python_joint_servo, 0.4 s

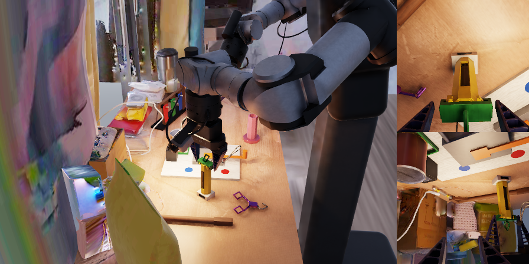R joints -25 -64 41 -121 -70 32 70, 350 -64 170, 33 67 -67, -90 44 0, 33. L joints -56 56 -55 -103 71 85 -18, 348 182 112, 0 -1 -100, 78 -63 1, 63. Camera 296 1116 759, 7 -86 -51, -100 -7 0
right.servo_j([-0.434, -1.115, 0.716, -2.112, -1.225, 0.558, 1.224])
right.gripper.move(0.033)
left.servo_j([-0.978, 0.977, -0.967, -1.793, 1.244, 1.478, -0.313])
left.gripper.move(0.063)

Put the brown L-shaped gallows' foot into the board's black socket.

right.gripper.move(0.034)
left.servo_j([-1.024, 1.023, -0.917, -1.857, 1.304, 1.551, -0.400])
left.gripper.move(0.064)
